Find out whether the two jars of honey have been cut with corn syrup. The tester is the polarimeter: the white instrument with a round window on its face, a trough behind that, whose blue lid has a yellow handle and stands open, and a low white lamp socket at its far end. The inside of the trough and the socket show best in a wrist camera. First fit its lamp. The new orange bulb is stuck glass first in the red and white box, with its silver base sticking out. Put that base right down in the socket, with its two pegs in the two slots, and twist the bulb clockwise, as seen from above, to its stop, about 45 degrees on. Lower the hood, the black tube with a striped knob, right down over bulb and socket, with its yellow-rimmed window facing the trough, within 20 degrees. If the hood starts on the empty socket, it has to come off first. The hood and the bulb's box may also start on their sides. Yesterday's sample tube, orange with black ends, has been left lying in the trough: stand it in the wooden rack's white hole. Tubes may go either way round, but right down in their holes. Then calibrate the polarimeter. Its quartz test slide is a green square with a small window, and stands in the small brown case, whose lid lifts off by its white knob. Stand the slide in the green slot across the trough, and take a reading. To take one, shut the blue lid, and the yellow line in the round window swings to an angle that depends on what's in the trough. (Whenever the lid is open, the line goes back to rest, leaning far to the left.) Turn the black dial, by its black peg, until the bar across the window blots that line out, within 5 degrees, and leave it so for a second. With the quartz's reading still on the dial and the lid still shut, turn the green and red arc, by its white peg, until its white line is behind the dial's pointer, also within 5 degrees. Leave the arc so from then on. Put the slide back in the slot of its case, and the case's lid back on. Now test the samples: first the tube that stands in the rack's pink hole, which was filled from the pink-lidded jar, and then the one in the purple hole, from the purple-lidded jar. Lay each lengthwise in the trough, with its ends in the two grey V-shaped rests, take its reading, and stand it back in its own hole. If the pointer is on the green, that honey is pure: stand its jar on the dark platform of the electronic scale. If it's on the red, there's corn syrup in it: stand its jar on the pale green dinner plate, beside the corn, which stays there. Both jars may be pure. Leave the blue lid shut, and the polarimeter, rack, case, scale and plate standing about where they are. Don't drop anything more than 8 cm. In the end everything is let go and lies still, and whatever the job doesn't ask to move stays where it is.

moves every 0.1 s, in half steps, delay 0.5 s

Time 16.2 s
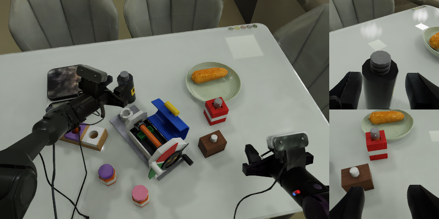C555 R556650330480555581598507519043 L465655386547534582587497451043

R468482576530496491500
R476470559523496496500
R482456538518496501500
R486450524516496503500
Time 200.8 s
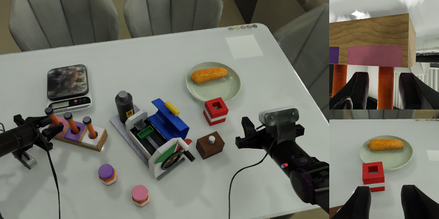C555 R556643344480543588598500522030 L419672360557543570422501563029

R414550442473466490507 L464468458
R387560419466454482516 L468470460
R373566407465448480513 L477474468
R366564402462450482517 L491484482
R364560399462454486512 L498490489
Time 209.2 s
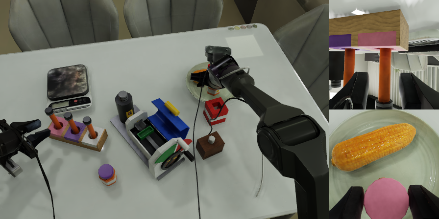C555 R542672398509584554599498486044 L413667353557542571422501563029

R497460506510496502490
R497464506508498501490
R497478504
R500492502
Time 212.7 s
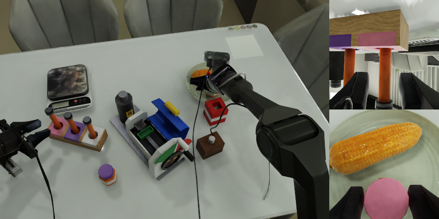C555 R542676399508581558599499487044 L413667353557542571422501563029

R500500500500500498517
R500500500500500498514
hold
hold
hold
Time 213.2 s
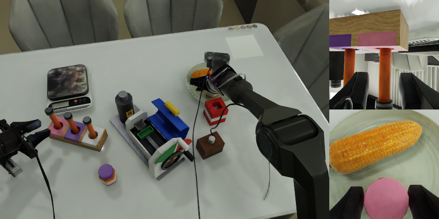C555 R542677399508581558599500487045 L413667353557542571422501563029

hold
R499492492 L501504496498500510500
R499484484 L503506494497500520500
R498468471 L504516486494504552500
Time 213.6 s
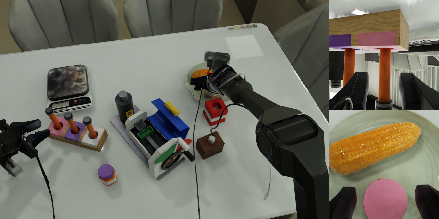C555 R542676399508581559599499487060 L413667353557542571422501563029

R496450461 L505528479492506578500
R495450465 L506532473494514604500
R498460471 L501532470495520621500
R501480482 L494526473500528628500
R504492488 L489518478503534632500
R503498492 L486508486509540633500
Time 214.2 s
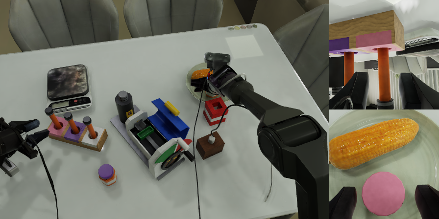C555 R542675397509581558599499487060 L413666351550551570423489563029

R503498494 L487498492515544634500
R503498494 L490486498521550633500
R503498494 L495476505528554632500
R503496494 L505468509532556631500
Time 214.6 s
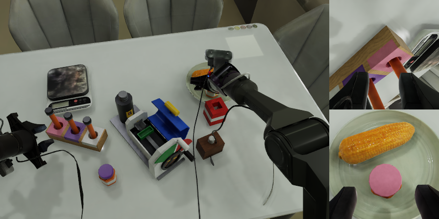C555 R541669394508580559599499487060 L416669347522574564453451573029

R503496496 L515462510538560630500
R500498498 L524456512543560622500
L532452515549560613500
L535456520546556603500
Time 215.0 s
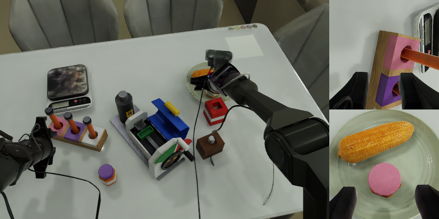C555 R541669393508580559599499487060 L421670343495575566512435575029

L537460520544552592500
L538464526542548582500
L539464533541546575500
L534462542538536557500
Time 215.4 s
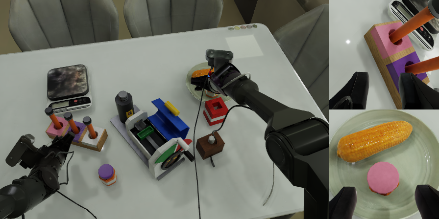C555 R541668393509581558599499487060 L425670340480560578569452555029

L527460545534526540500
L520454538532518525500
L517448533532514517500
L516446527532512515500
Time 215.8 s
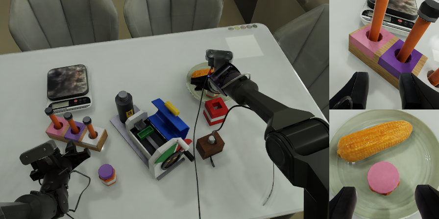C555 R541668393509581558599499487060 L429672340481544588594482529029

L514448525532510513500
L514448525532510513500
L514448525532510513500
L511446522531508511500
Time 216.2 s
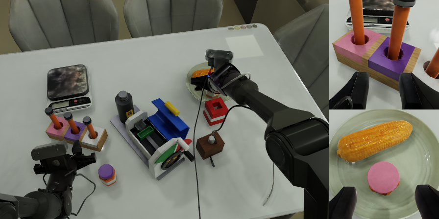C555 R541668393509581558599499487060 L431674343485540590598496518029

L505450517527504508500
L500456512523502506500
L498464510520500503500
L499470508516500501500
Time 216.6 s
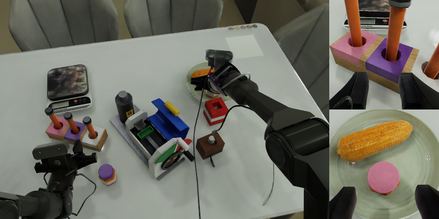C555 R541668393509581558599499487060 L432674343486539591599498516029

L497478504510500500500
L498486502506498501500
L498494502
L498494502
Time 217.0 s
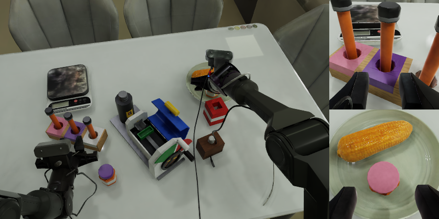C555 R541668393509581558599499487060 L433670345488532594599500513029

hold
hold
hold
hold
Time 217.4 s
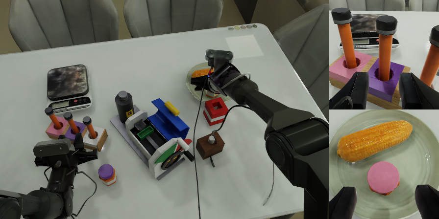C555 R541668393509581558599499487060 L433668346488527595599500512029

L500506512
L500512524
L497520542
L493528554
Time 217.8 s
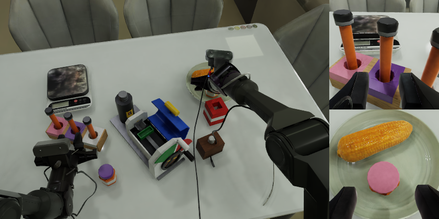C555 R541668393509581558599499487060 L433668346487527596599500513029

L492528547
L492524537
L495516519
L497510508
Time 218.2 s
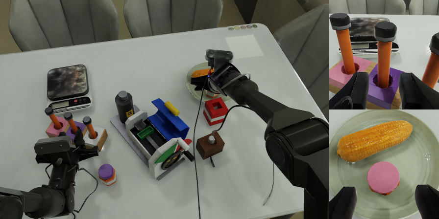C555 R541668393509581558599499487060 L434668350487525596599500513029

L496506501
L496506499
L496506499
L498506500
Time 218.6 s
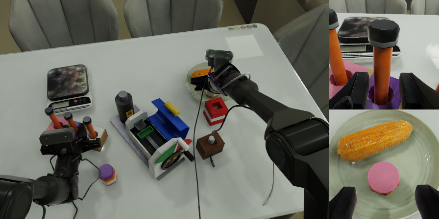C555 R541668393509581558599499487060 L433671357487526596599500514029

L498504500
hold
hold
hold
hold
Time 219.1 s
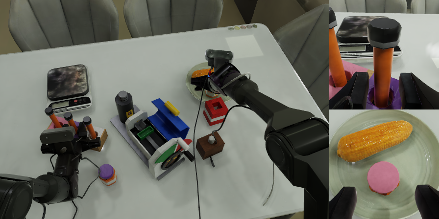C555 R541668393509581558599499487060 L433671357487526596599500513029

L500500500500498498471
L500500500500498498471
L500500500500498500485
L502500500500500500485
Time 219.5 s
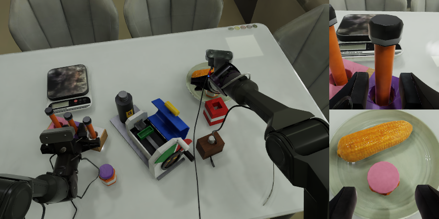C555 R541668393509581558599499487060 L432672357488527595599500513029

L500500500500500500485
L500488500
L500474500
L502460502
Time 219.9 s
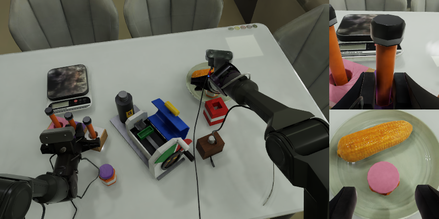C555 R541668393509581558599499487060 L432672357487527595599500513016

L502446502
L502436502
L500436502
L501434504
L501434504
L505414521501498478490
L508396536499494457490
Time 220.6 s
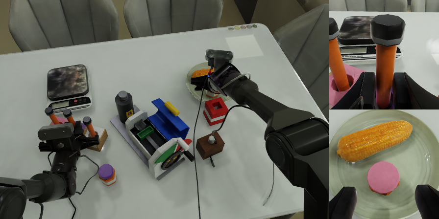C555 R541668393509581558599499487060 L432668357487529595599500513016

L549402548482502434490
L587418552467510418490
L630452523441518412490
L655476490423524413490
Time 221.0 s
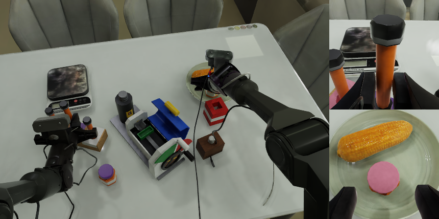C555 R541668393509581558599499487060 L433659358488529595599499513016

L676498451405526422490
L688510425396530431490
L682526401388528440490
L672534388385530449490
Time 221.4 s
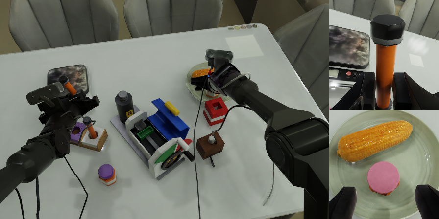C555 R541668393509581558599499487060 L441645367500542591592465516016

L628552397405524463490
L591564411427520474490
L553556436456512485490
L532538454473508490490
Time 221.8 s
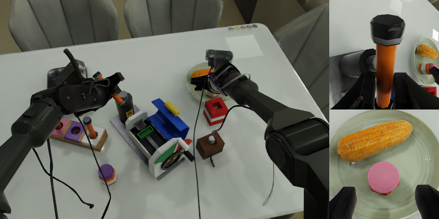C555 R541668393509581558599499487060 L469642363535572560574439530016

L522512463483506491490
L518498466487506492490
L517494468489506492490
L517492468489506492490
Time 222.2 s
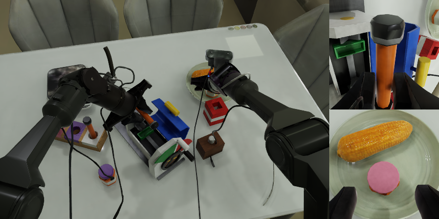C555 R541668393509581558599499487060 L487652352552583520567445550016

L518492466489506492490
L518490466489508492490
L515490470491506494490
L509488479493506495490
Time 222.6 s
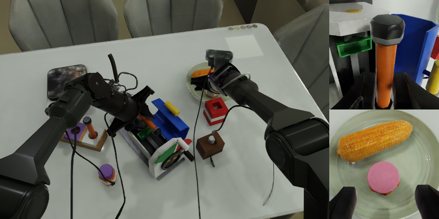C555 R541668393509581558599499487060 L488656351553583517567447553016

L504490486
L501496494
hold
hold
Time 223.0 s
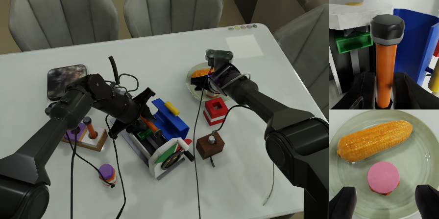C555 R541668393509581558599499487060 L490657348555582513566447554015

hold
L498502500
L500504500498502500490
L500510500
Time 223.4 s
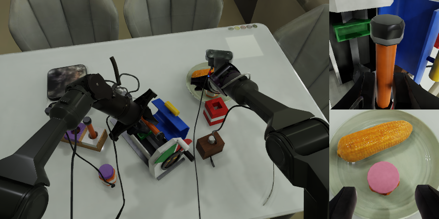C555 R541668393509581558599499487060 L491656347557582511566447553015

L502516498
L502520500
L502526498
L502528498
L504530499
L504528499
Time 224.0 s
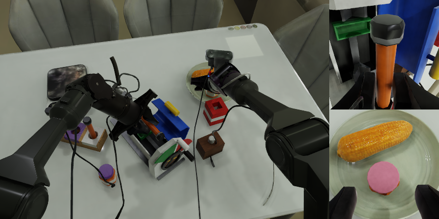C555 R541668393509581558599499487060 L491656346557582510567447553015

L506528499
L509526497
L506526499
L504528501
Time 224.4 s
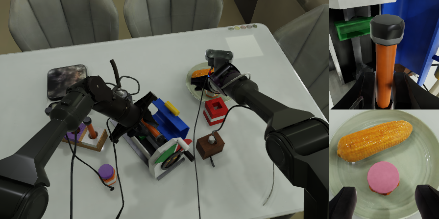C555 R541668393509581558599499487060 L491658345557582509567447553015

L504526501
L502530500
L502532500
L502532500
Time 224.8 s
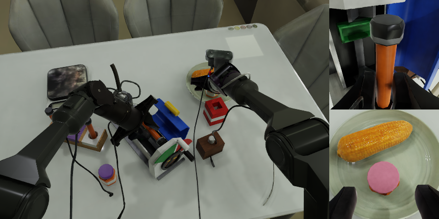C555 R541668393509581558599499487060 L492660345557582509566447553015

L502534502
L502534500
L502534500
L502534500
